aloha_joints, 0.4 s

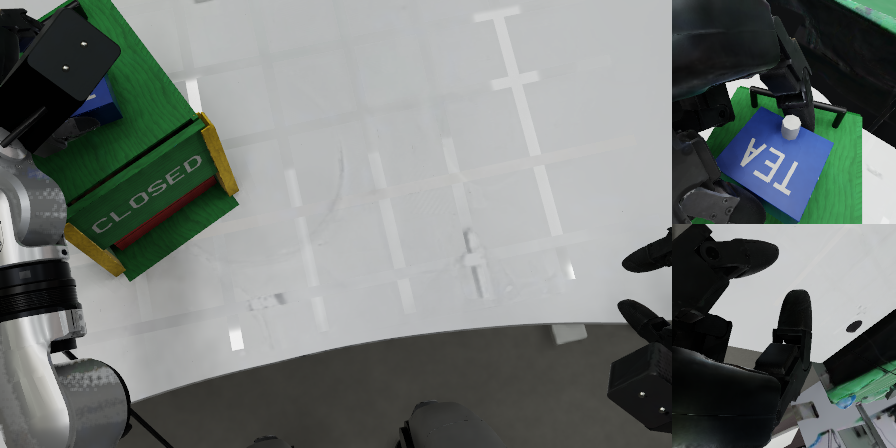R joints 48 -48 -20 -47 3 23 -19, 201 -234 180, 46 49 -74, 88 -32 35, 25, tips -8 70 129, -5 103 127, -47 46 61. L joints -75 41 -40 58 3 25 -27, 452 202 247, 7 -49 -87, -98 -18 2, 58, tips -2 -50 130, -2 -118 136, -43 -44 60. Camera 124 45 951, 23 -5 -97, -20 -98 0
[-1.310, 0.718, -0.690, 1.006, 0.058, 0.439, -0.465, 0.61, -0.002, -0.050, 0.130, -0.002, -0.118, 0.136, -0.043, -0.044, 0.060, 0.838, -0.837, -0.341, -0.818, 0.049, 0.410, -0.333, 0.26, -0.008, 0.070, 0.129, -0.005, 0.103, 0.127, -0.047, 0.046, 0.061]

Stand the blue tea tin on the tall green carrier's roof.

[-1.274, 0.711, -0.676, 0.988, 0.053, 0.430, -0.423, 0.22, -0.002, -0.050, 0.129, -0.002, -0.118, 0.136, -0.043, -0.044, 0.060, 0.838, -0.837, -0.341, -0.818, 0.049, 0.410, -0.333, 0.33, -0.008, 0.070, 0.129, -0.005, 0.103, 0.127, -0.047, 0.046, 0.060]
